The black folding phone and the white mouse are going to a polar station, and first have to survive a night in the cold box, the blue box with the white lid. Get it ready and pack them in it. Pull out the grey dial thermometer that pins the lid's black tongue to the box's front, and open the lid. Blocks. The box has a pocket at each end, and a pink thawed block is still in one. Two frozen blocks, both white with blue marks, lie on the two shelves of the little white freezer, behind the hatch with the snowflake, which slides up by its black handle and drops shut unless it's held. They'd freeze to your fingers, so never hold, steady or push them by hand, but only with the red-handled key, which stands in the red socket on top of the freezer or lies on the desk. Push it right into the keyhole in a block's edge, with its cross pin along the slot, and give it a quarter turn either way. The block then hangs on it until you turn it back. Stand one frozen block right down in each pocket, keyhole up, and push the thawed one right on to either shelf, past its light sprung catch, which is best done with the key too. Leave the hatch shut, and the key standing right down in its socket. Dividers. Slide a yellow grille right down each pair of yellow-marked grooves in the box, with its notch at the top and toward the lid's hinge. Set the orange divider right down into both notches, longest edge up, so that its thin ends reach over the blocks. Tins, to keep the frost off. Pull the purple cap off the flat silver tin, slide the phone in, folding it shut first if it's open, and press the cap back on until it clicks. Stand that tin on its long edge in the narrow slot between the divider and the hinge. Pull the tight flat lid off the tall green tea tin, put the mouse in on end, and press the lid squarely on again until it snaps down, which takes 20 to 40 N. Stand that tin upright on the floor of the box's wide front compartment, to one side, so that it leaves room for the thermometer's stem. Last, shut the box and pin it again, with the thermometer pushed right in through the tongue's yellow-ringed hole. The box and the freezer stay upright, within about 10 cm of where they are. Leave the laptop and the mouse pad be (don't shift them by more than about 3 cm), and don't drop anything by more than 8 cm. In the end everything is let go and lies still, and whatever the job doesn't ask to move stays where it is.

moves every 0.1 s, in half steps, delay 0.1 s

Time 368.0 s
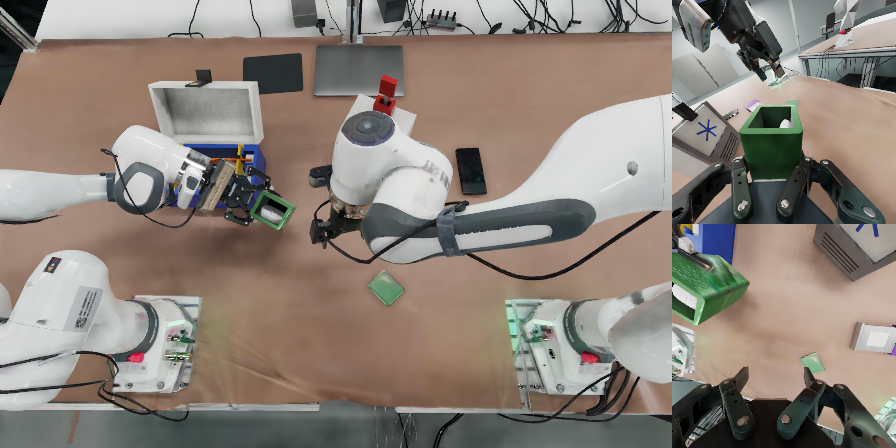C572 R500686295491598481595514528085e611572275 L457697319582550473455529416065e303636286

R577540478522478489500 L540496421476502491490
R579542478522474491500 L544500419476504491490
R586550473524470490500 L549506409474504489490
R574540483521476493500 L540502425478504490490
R574542483522476495500 L543502422478504490490
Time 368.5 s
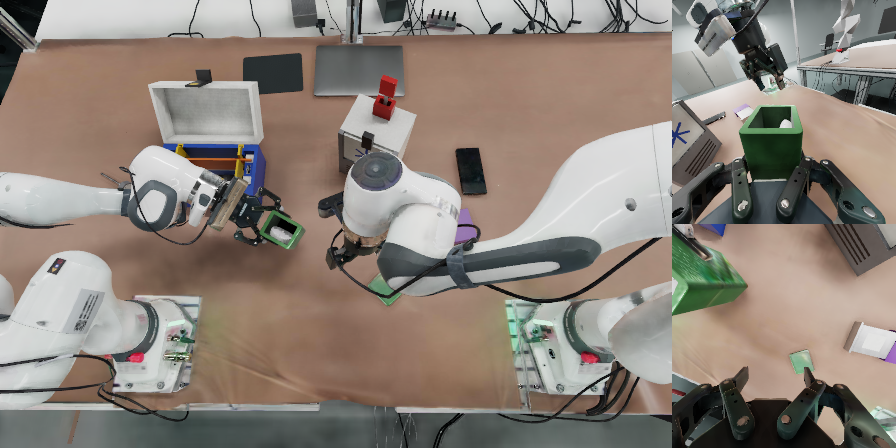C572 R508695287497599485590509543085e612571271 L463702307583545466454518413065e305638292

R577546486522474495500 L544502419478504490490
R585554482524470495500 L551504409474504491490
R574542490522476495500 L543496424480504489490
R574546488522474495500 L543500424480504489490
R574550490520472498500 L544504426480502489490
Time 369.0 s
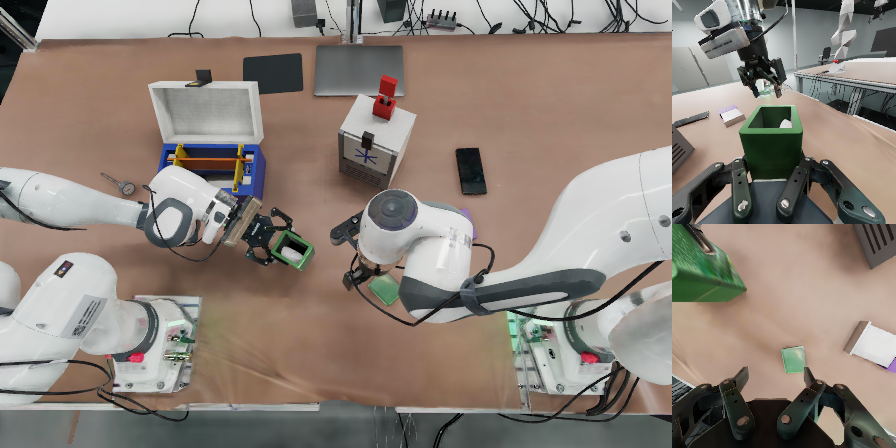C572 R516705280499599489582507557085e612570269 L469708295582541460453508412065e311640301

R577558486520470498500 L547510423477502488490
R567546494518478498500 L543500434482502489490
R554548500516484497500 L535500451486502488490
R540548507514490498500 L527502471490502488490
R532550509512494498500 L519506481493502490490
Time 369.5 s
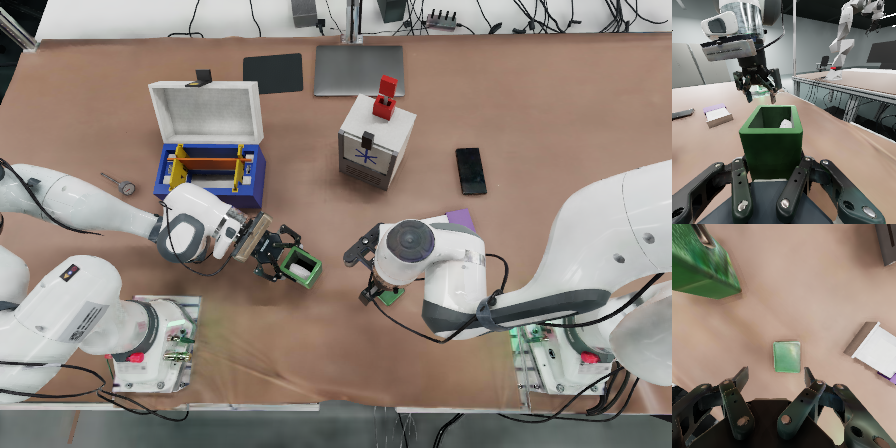C572 R524714277500600496573503568085e612570269 L473714286582538457453501412065e317644308

R526554504508496498500 L519506486495502489490
R523552499 L520502483496502487490
R520546498 L521498479498504486490
R518540498 L523494478498504486490
R517530501 L523490478498504486490
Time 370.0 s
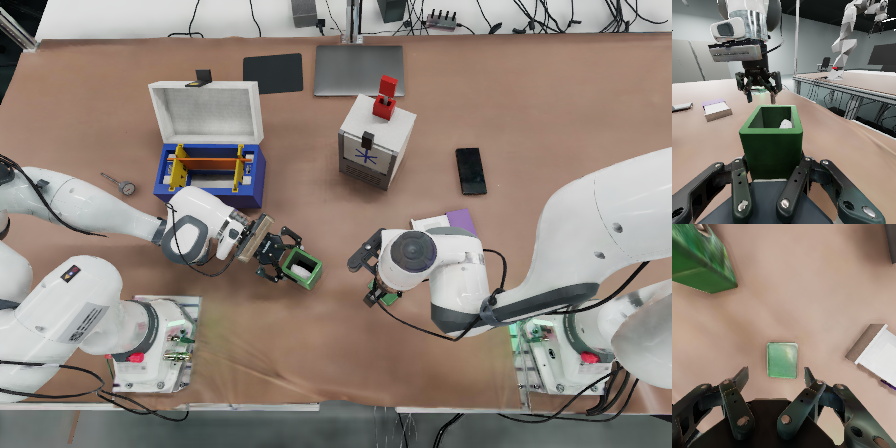C572 R526721277500600498571502571085e609572272 L473718287582538457454499411065e317647308

R516520504 L521496479498504488490
R514514504 L519500480498504488490e506534505
R512510505506500500500 L517506480499504490490
R512508505506500500500 L514508479499504490490
R514508504 L512506479498506492490
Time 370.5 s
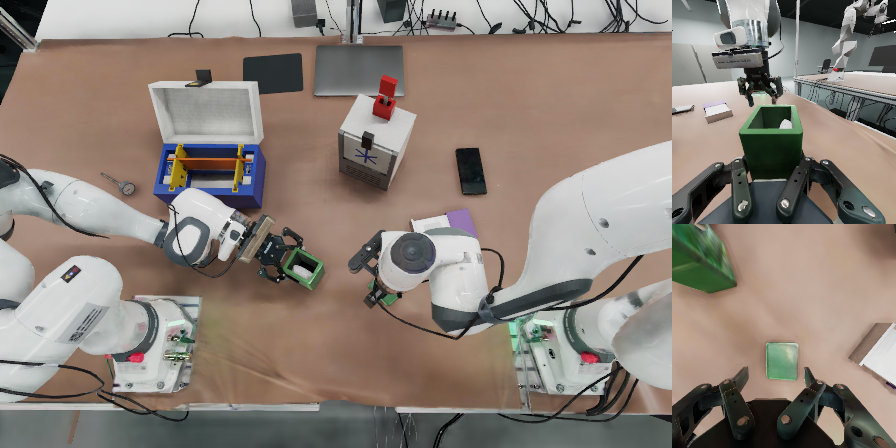C572 R526723277500600497571502571085e607573274 L474718287583536458455500411065e318649309

R515508502 L511506480498506492490
R513506500 L509506481498506492490
R508504500 L509506481498506492490
L509506481498506492490
L509506481500506492490
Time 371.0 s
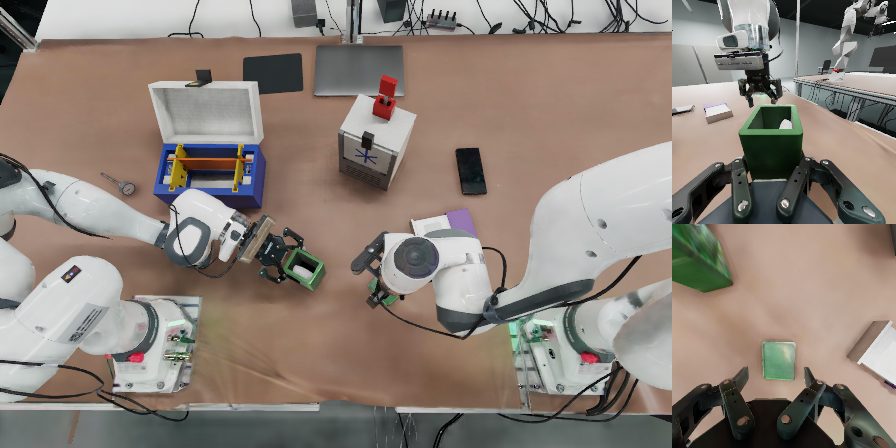C572 R528725277500600500571500571085e607573274 L475719286584535458455500411065e318650309

L507504483500506494490
L505504488
L500504494
L497504499
L494506502
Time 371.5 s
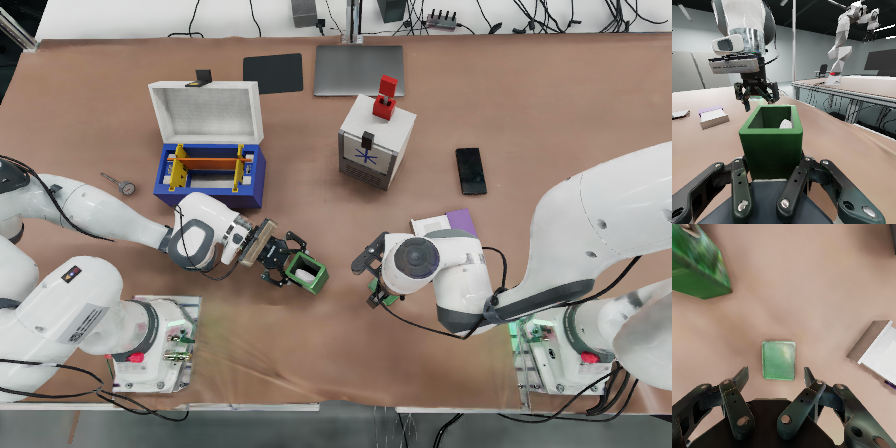C572 R528725277500600500571500571085e607573274 L477719284584531455453501412065e319654309

L494506502
L494506502
L494506502
L494506502
L494504502
L494504502
L494504502
R499516503 L494504502501500504519
R499530503500502500500 L494504502501500504519
R500538500 L494504502501500504519
R498544494 L494502502501500502513
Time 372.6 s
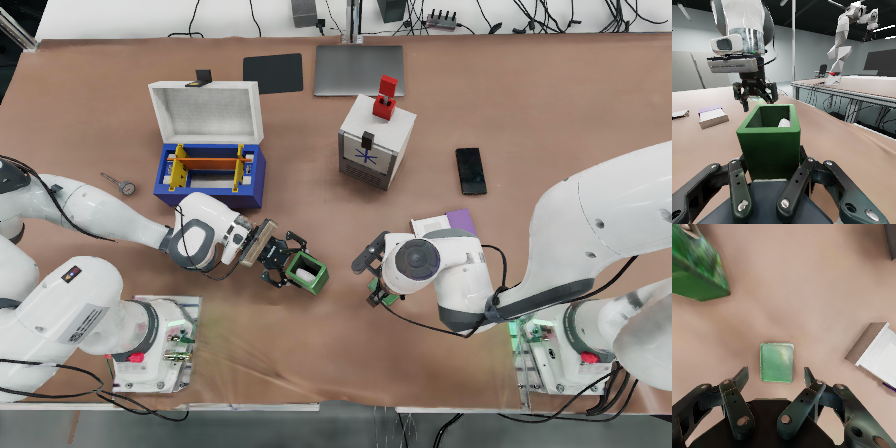C572 R528725278500600502571499571085e607573274 L477719284584531455453501412071e319654309

R497546490 L496490501
R495542491 L497486499
R491538492 L497484499e498482501
R490532495 L497484499e498480501
R488530495 L497486499
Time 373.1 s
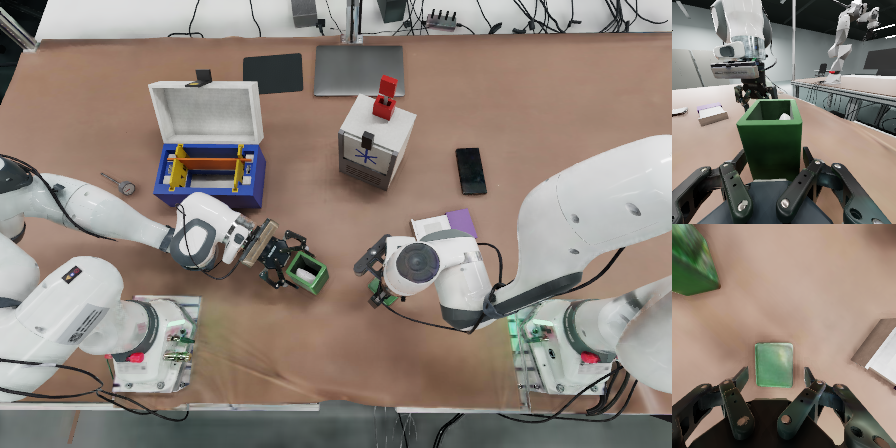C572 R530731278500600501571499570085e603576277 L476721284583532455452500412084e319654310

R488530495 L495490497
R488528495 L496494499
R488524495 L498496501
R489518497 L501496504
R489514497 L501498504
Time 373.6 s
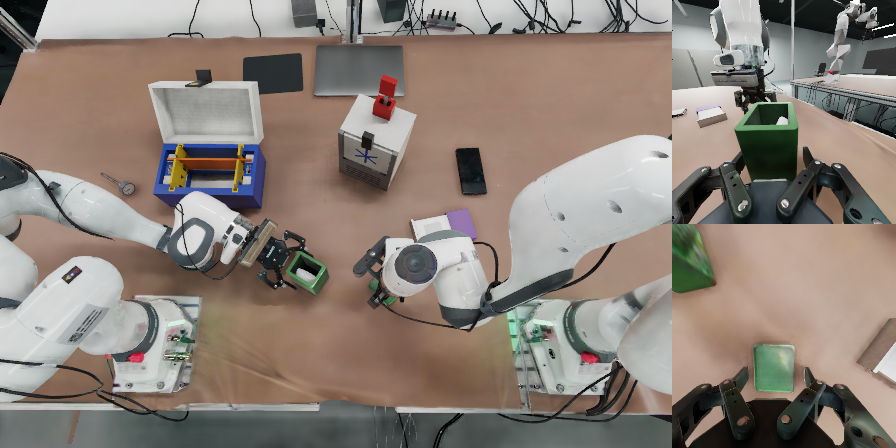C572 R529734278500600501571499570085e601578279 L476720283583533455452500412084e319651310

R491512497 L501498504
R491512497
R492512496
R493510498
R496506499
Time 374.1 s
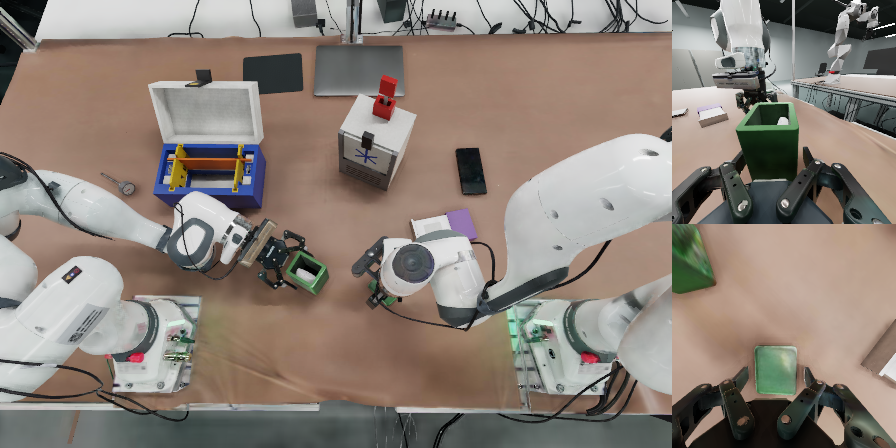C572 R528735277500600500571500570085e600579280 L476719284583533455452501412084e319651310

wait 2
R503496501
R503496501
R504496501
R503496501
R503496501
R503496501
R503496501
R504496501
R504496501502502499460
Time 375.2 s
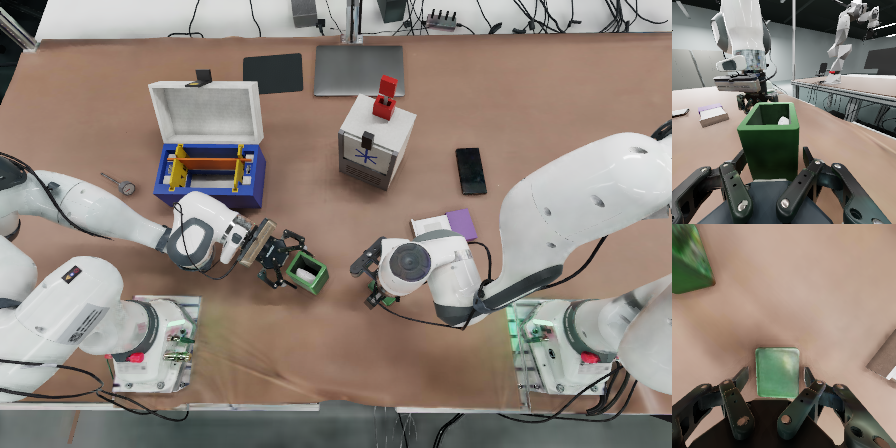C572 R528736277500600499572500570085e599580281 L476719284583533455453501412084e319651310

R504496501502502499460
R504496501502500499460
R503496501502500499460
R508496498499500498460
R508498498499500498460
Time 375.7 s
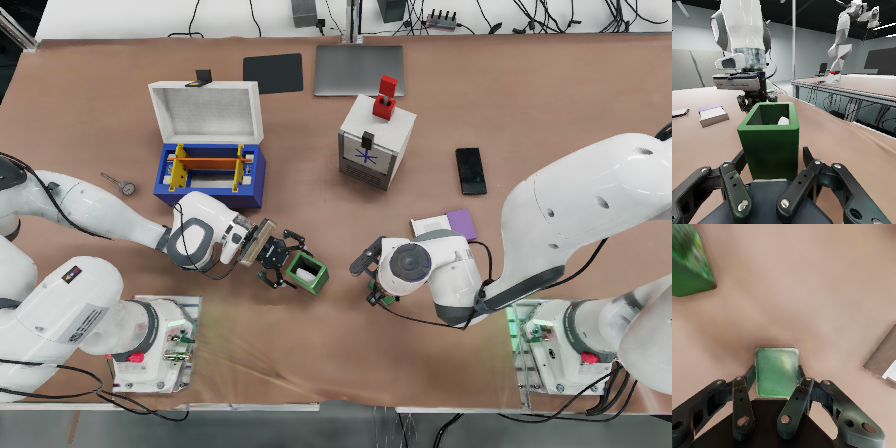C572 R527735278500600500572500569065e599579280 L476719284583533455453501412084e319651310

R508498498499500498460
R508498498
R508498498
R508498498
R508498498
R506496498
R504496499
R504496499
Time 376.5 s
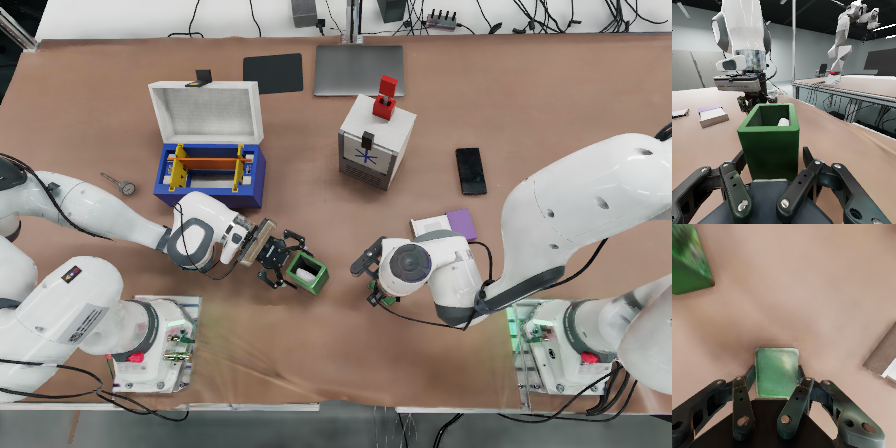C572 R528735277501600500572499570065e599579280 L476719284584532455453501412084e319651309

R502496499
R502496499
R502496499
hold
hold
hold
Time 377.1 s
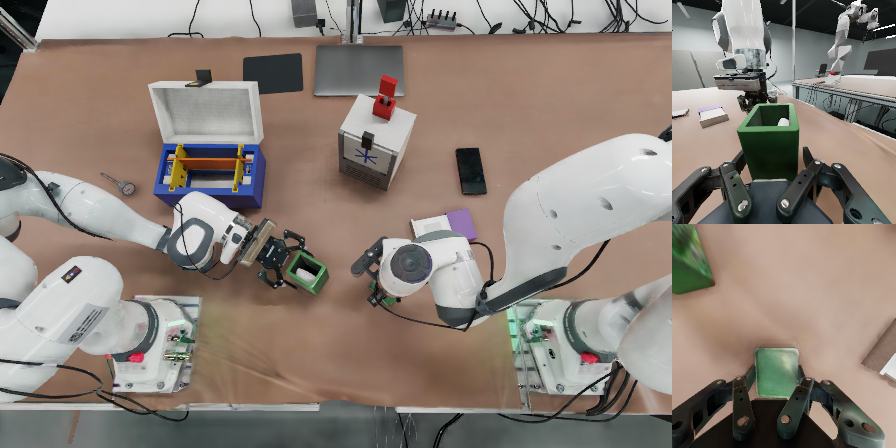C572 R528735277501600500572499569065e600579280 L476719284584532455453501412084e319651309

hold
hold
R498466501
R498430501
R476392510504494499490
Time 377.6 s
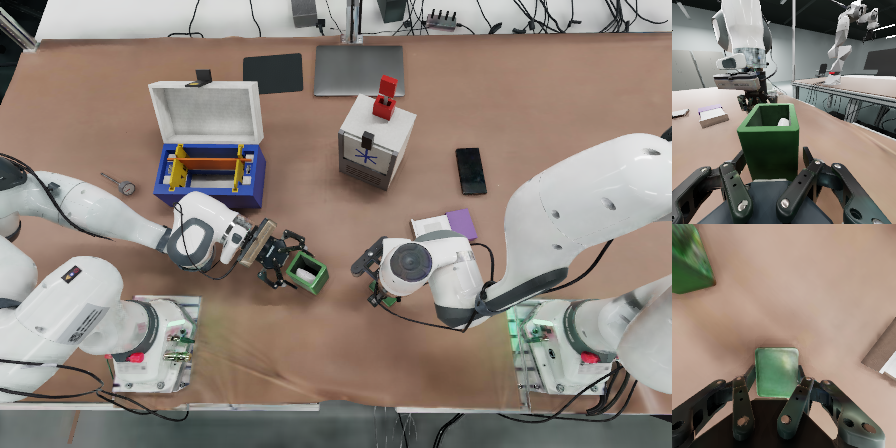C572 R528733277501600499572500569065e601578279 L476719284584532455453501412084e319651309

R458366521510488497490
R437356526513484496490
R417354528511482496490
R403358524508482500490
R396364522503482501490
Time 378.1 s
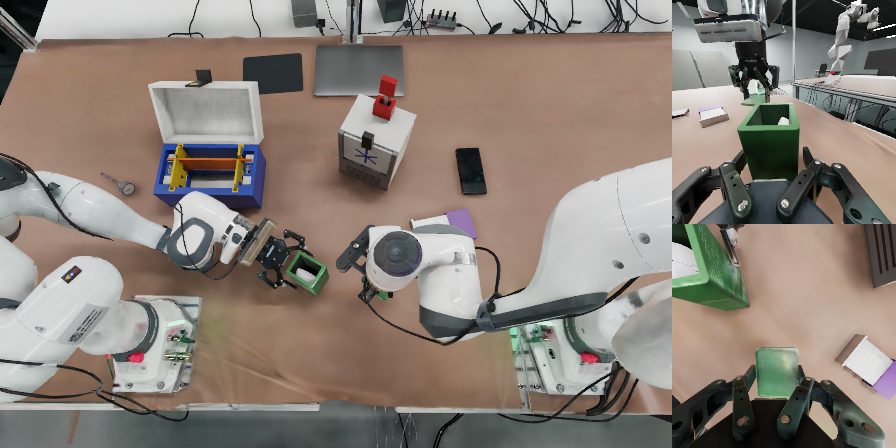C572 R520710279504600504566495575065e610570268 L476719284584532455453500412084e319651309

R386374518499482504490
R377382515495482506490
R377414515495486504490
R377446515492488502490
R374478514490490501490
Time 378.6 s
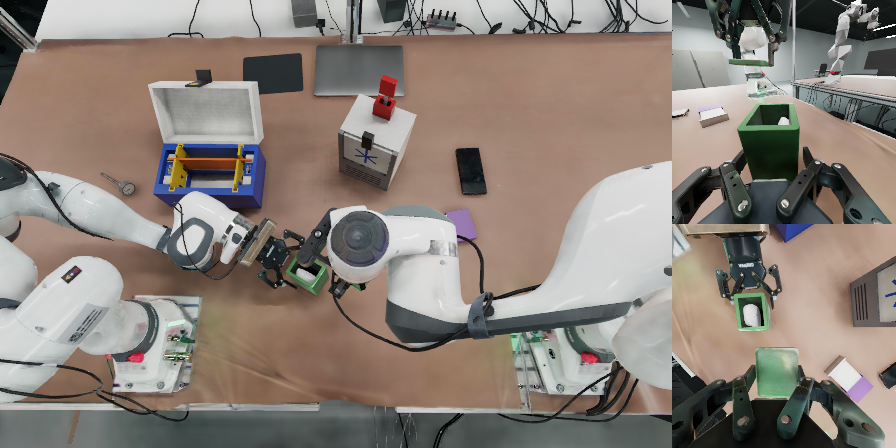C572 R503685281502600507557493582065e611570265 L476719284584532455453500412084e319651309

R393504519492492500490
R390528530492494500490
R392544536494494500490
R394548537494496500490
R402548536496496499490
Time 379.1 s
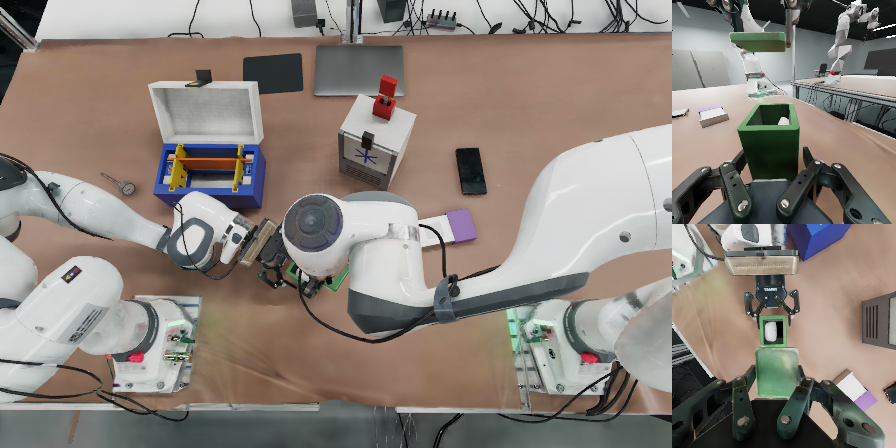C572 R489682280501600502552498586065e603575273 L476719284584532455453500412084e319651309

R423552534
R441556533
R456556533
R464552532
R466548532
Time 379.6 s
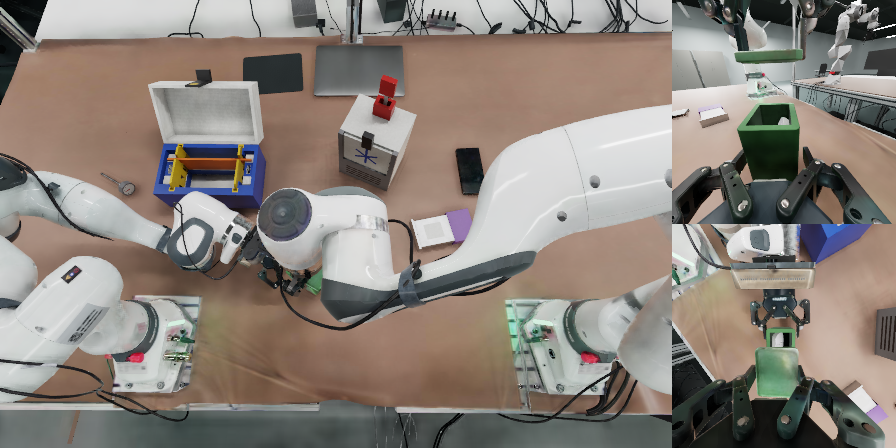C572 R481687281501600498550501587065e595582279 L476719284584532455453500412084e319652309

R466546532
R465546530505502503490
R463548530506504505490
R463544530504504505490
R465540530505504503490
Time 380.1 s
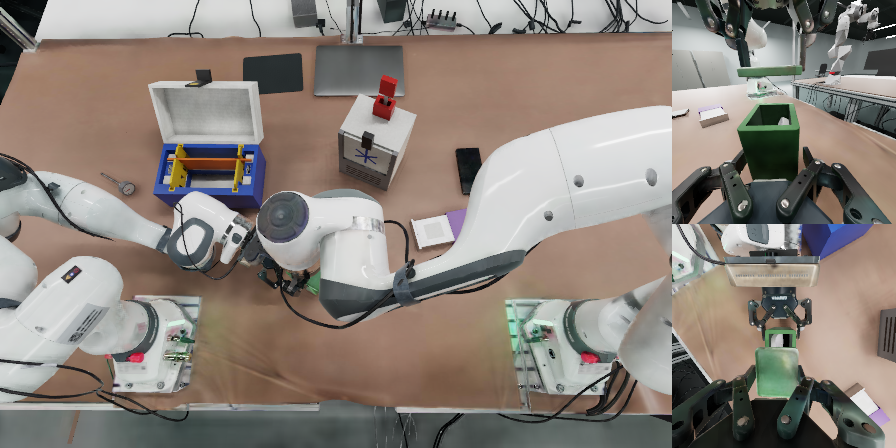C572 R481690281502600498549501587065e593583280 L476719284584532455453500412084e319652309

R469536528505504503490
R469532528505504503490
R467530529505504503490
R467530529505504503490
R472530523505504503490
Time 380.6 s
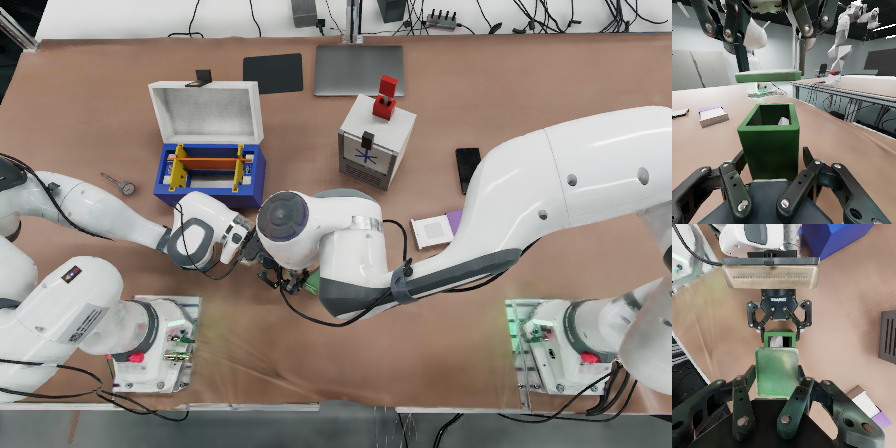C572 R480691283501600499549500587065e593584281 L476719284584532455453500412084e319652309

R479528513
R489520504
R496508499
hold
R504490501
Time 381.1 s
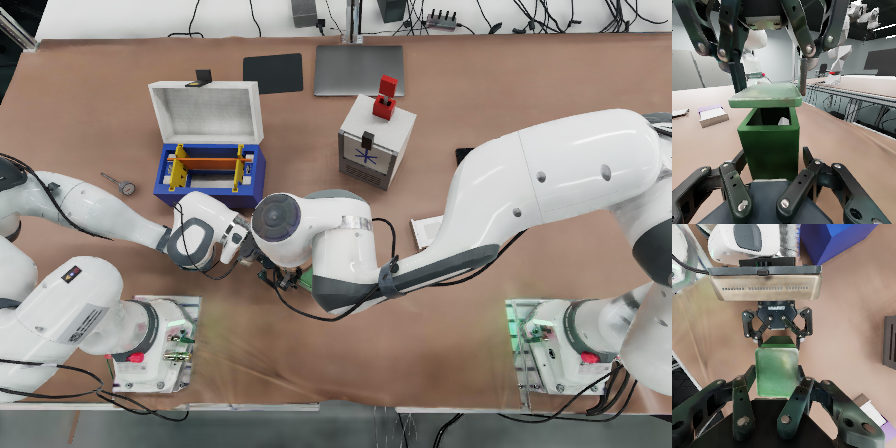C572 R476696285501600500551500586065e589588283 L476719284584532455453500412084e319652309

R507490502
R509492501
R509494501
R509494501
R509494501
R511494501
R511496501
R510498499
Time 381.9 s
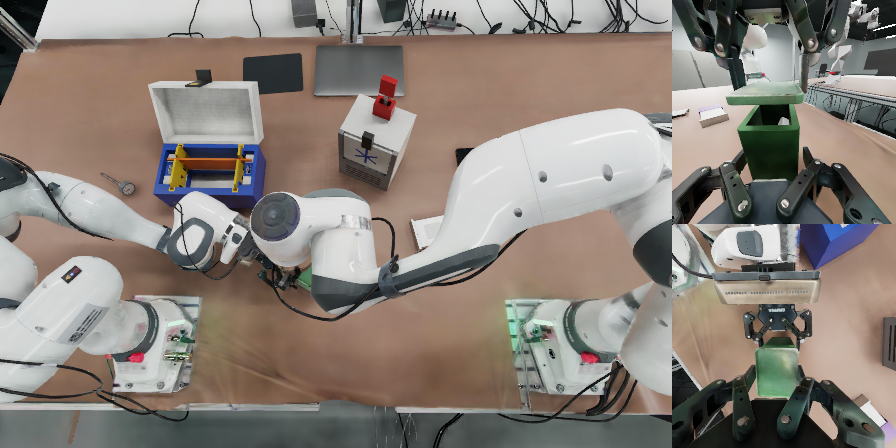C572 R475695285500600500551500586065e589588283 L476719284584532455453500412084e319652309

R510500499
R508502500
R506502500
hold
hold
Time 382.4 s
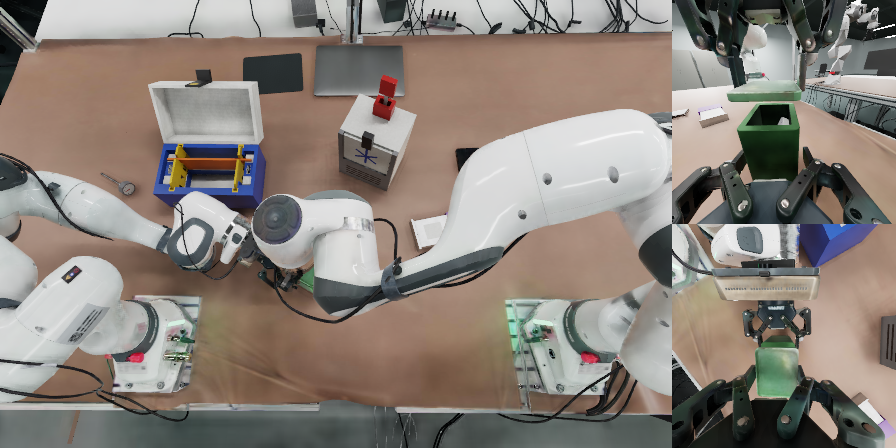C572 R477695285500600501550499586065e590587282 L476719284583532455453501412084e319652309

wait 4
R496506499
R494514500
R494520500
R494526500
R492532500
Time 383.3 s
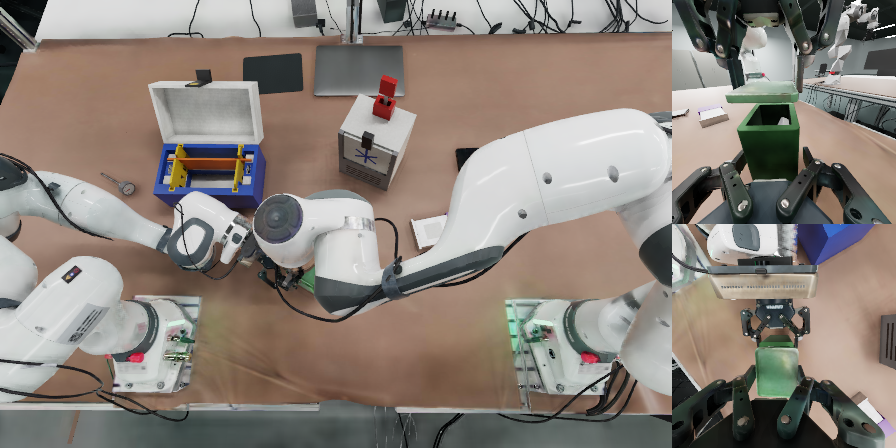C572 R477696285501600501551499586065e590587282 L476719284583532455453501412084e319652309

R490534501
R485544500
R481554500
R479568498
R480576498
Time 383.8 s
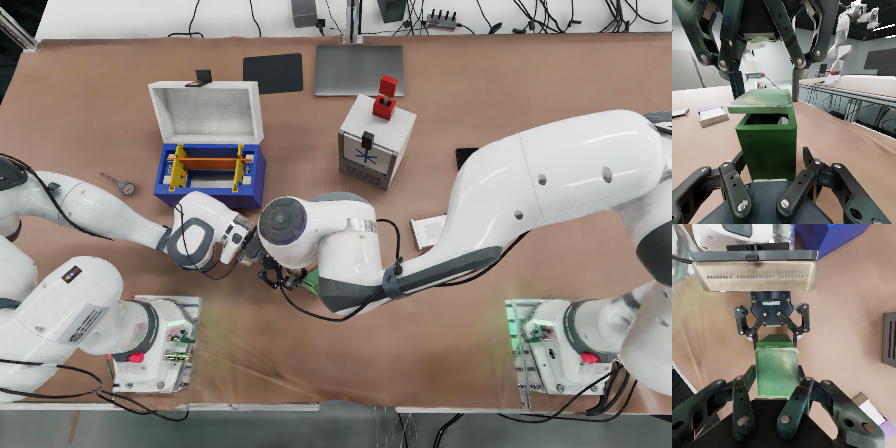C572 R479699285501600501551498586065e590587283 L476719284583532455453501412084e319652309

R482574497
R482566497
R484566496
R484540495
R486514494
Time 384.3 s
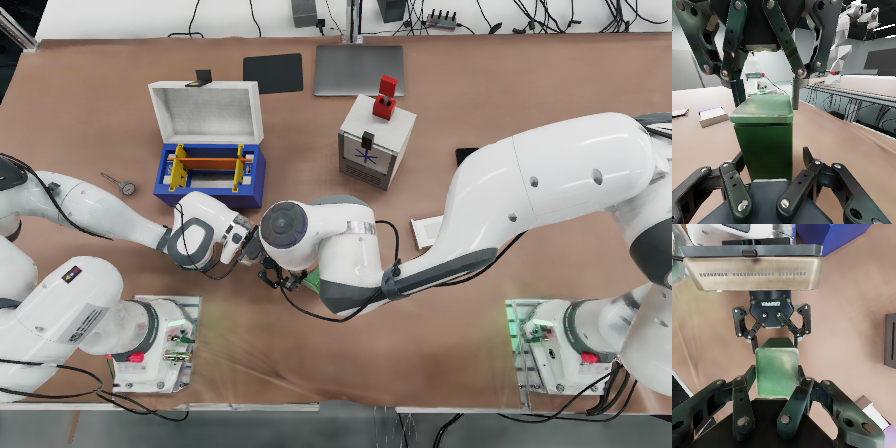C572 R478701286501600502551498586065e589588283 L476719284583532455453501412084e319652309

R486514496
R486514496
R487516493
R487518493
R487518493
R487518493
R487518493
R488518495
R490516495
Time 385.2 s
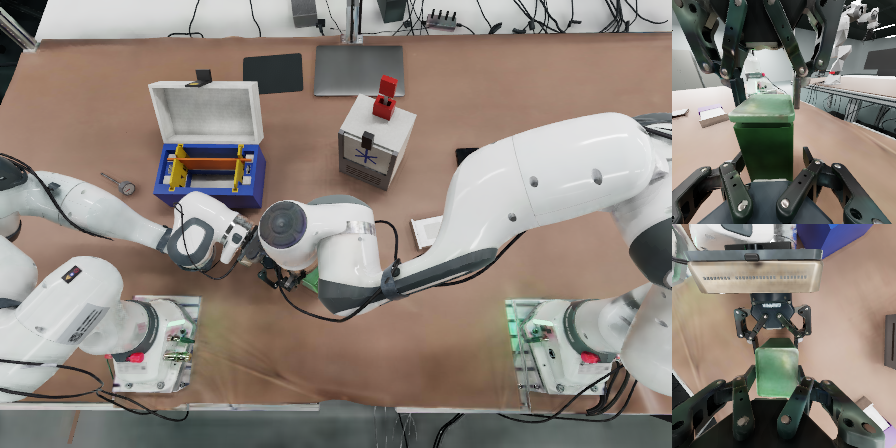C572 R477701286500600502551498586065e589588283 L476719284583532455453501412084e319652309

R492516496
R495516497
R495516497
R497516497
R497516497
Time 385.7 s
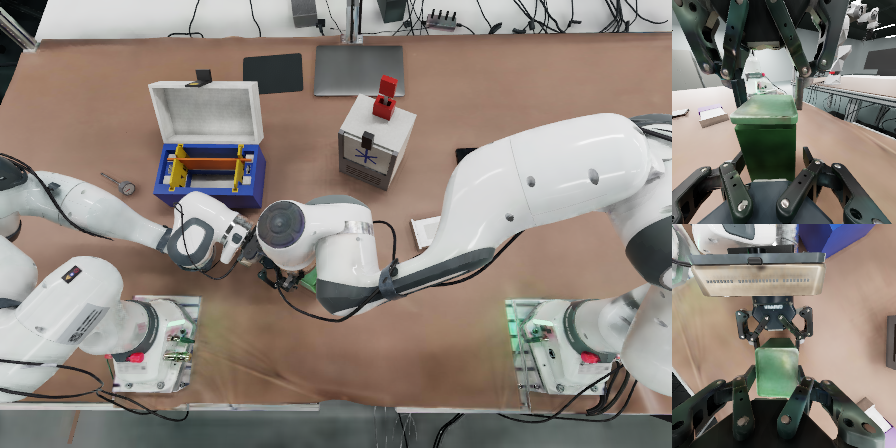C572 R476701285500600501551499586065e588589283 L476719284583532455453501412084e319652309

R497516497
R497516499
R499516498
R499516498
R499516498
R499516498
R499522496
R499528498
R499554498
R499574498
R499584496
R497574497
R500500500500500500490
hold
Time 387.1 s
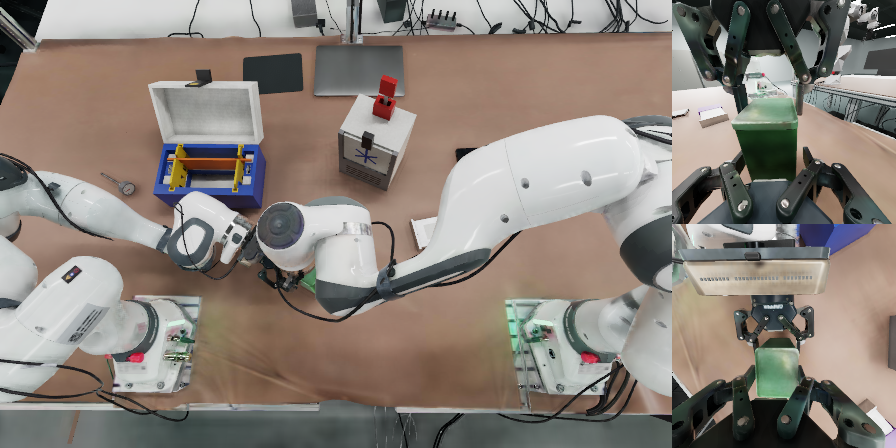C572 R476702285500600502551499586065e587589283 L476719284583532455453501412084e319652309

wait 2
R500500500500500500520
R500500500500500500520
R500500500500500500520
R501500502500500500514
R499492503
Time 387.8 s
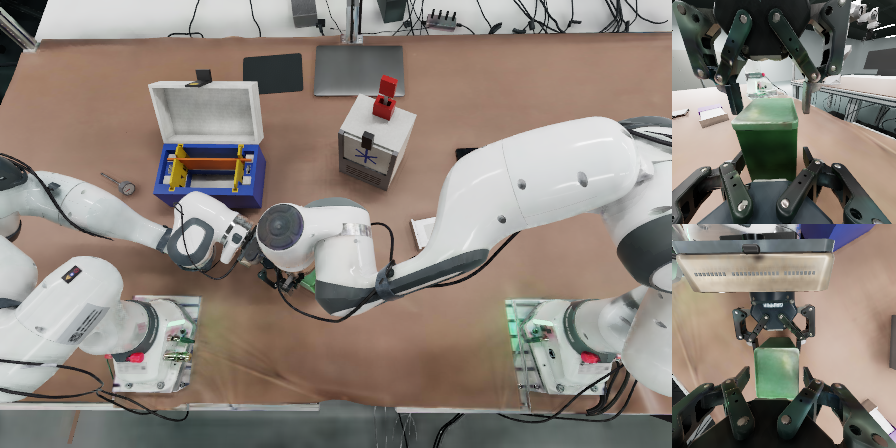C572 R477704285501600501551498586084e587590283 L476719284583532455453501412084e319652309

R497486503
R497486503
R499488503
R501490502
R502492499
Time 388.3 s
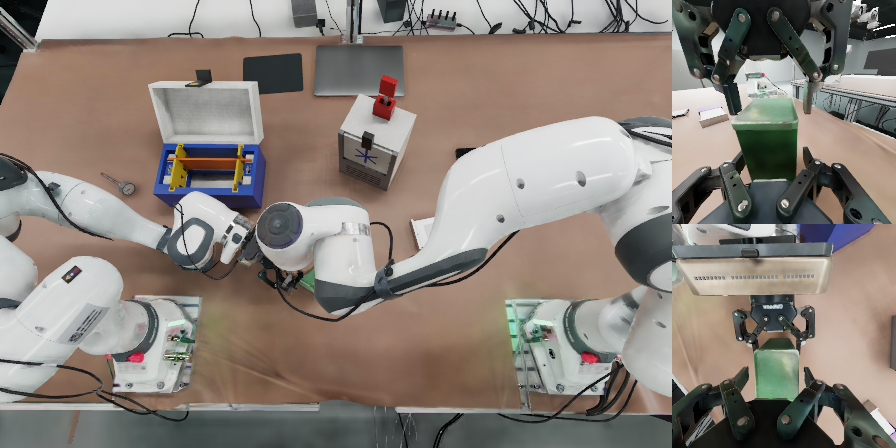C572 R476703286501600501551499586085e587590283 L476719284583532455453501412084e319652309

R504494499
R504494499
R504494499
R506496498
R506498498
R506500498
R508502498
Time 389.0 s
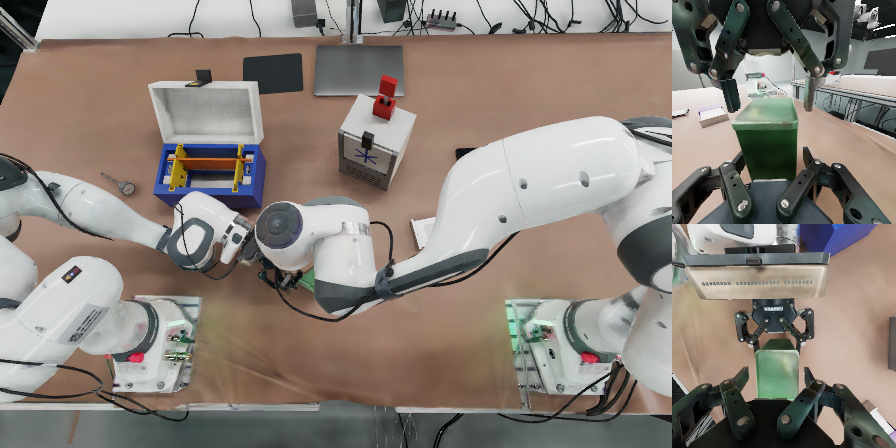C572 R475702286500600502551499586085e587590283 L476719284583532455453501412084e319652309

R508502498
R506502498
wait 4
R501482502 L477490513
R501466502 L451480526
R500452500 L426470540
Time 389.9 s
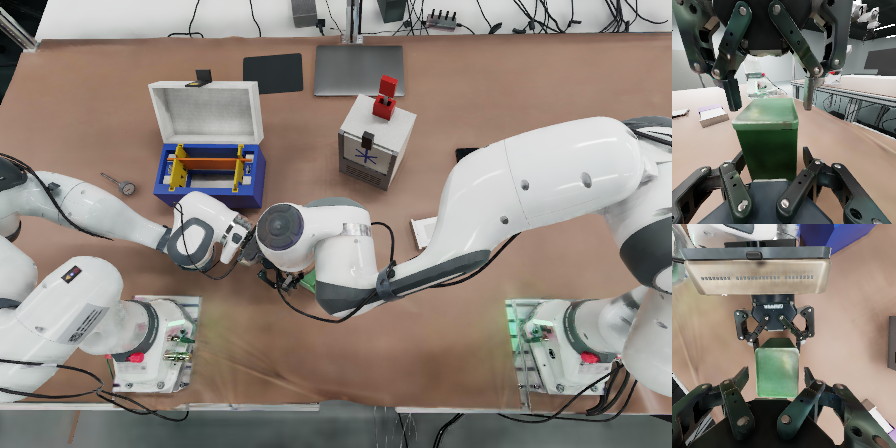C572 R476702285500600502551498586085e588589283 L475719284584532455453500412084e318651308

R502456499 L430470536
R511462503499508498500 L419468537503500503500
R519468509499518498500 L415466530502502508500
R527472513499526498500 L409466530504504511500
R541482519500540500500 L416474532503506529500
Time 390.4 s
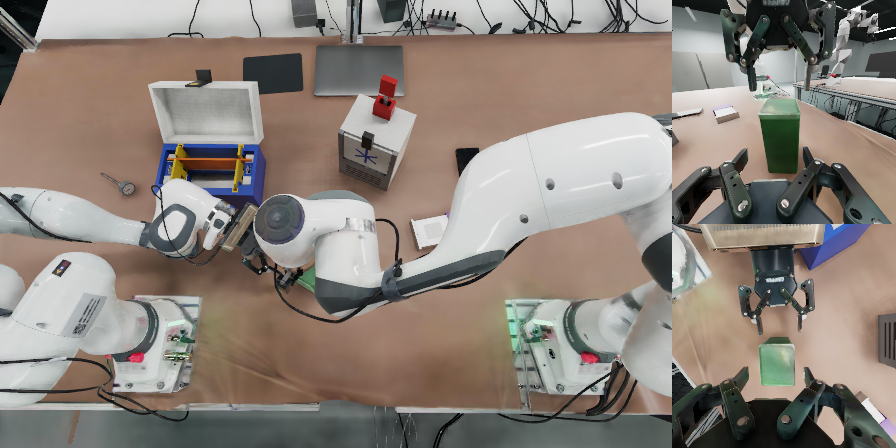C572 R477694286499600502554499584085e591586281 L465715293585531457454500411084e307649295

R551490522502550499500 L426482531501506544500
R558498526502556499500 L442484522500510554500
R559502528503558501500 L452486515501512563500
R559504530503560501500 L459482504499516565500
R559506530503560503500 L463480501500518567500
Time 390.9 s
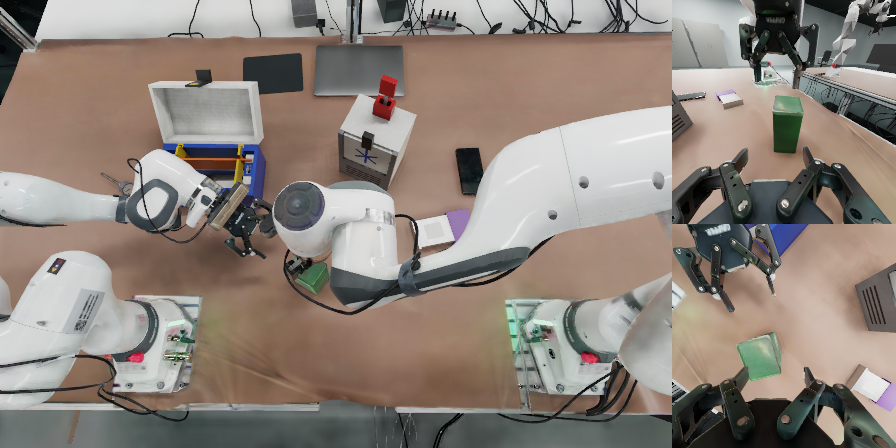C572 R486693290501600502577498564085e596581278 L456708302575548456454491412084e306632291

R561506529503560503500 L466476498502522566500
R561506527503560503500 L468472504503522564500
R563508527501560502500 L469472509508522560500
R563508527501560502500 L473472513514522558500
R563510527501560502500 L488480514526514551500
